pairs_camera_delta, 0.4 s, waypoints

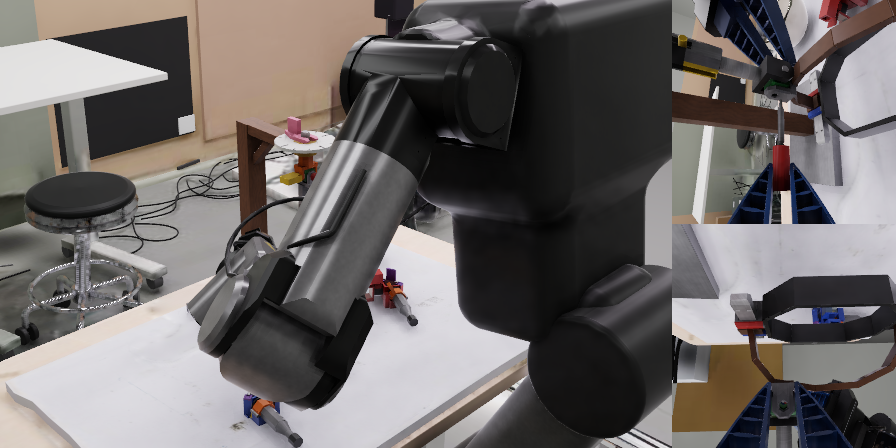R -33 43 1443, -57 77 -30, 71 28 -65, 17. L -101 70 1369, 7 -4 100, 34 94 1, 11. Camera 768, 0 -92 -40

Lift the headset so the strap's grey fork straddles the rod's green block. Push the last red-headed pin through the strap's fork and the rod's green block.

R: position x=+1 y=+1 z=+1 rotation rx=+0.1 ry=+0.0 rz=-0.1 grip=-17 | L: position x=+0 y=-2 z=+3 rotation rx=+0.6 ry=-0.4 rz=-2.0 grip=-11
